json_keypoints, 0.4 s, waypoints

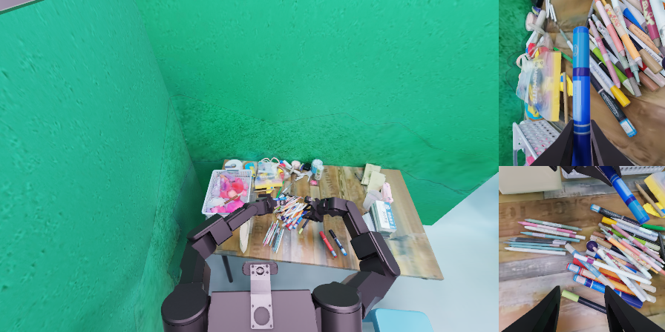R 491 -242 160, 24 66 -71, 96 -29 5, 41. L 594 -77 129, 66 -33 -67, -73 -9 -68, 15. Camera -128 11 1171, 69 1 -73, -1 -100 -3
{"right": {"points": [462.6, -321.4, 245.9, 461.9, -233.4, 158.9, 520.1, -250.9, 161.9]}, "left": {"points": [514.6, -36.8, 209.7, 581.4, -78.3, 117.4, 607.0, -75.0, 141.0]}}

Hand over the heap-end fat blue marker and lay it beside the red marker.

{"right": {"points": [493.0, -303.0, 256.3, 482.0, -215.2, 169.6, 542.8, -226.6, 172.4]}, "left": {"points": [481.5, -41.6, 219.6, 548.0, -93.1, 133.4, 562.6, -93.0, 147.0]}}
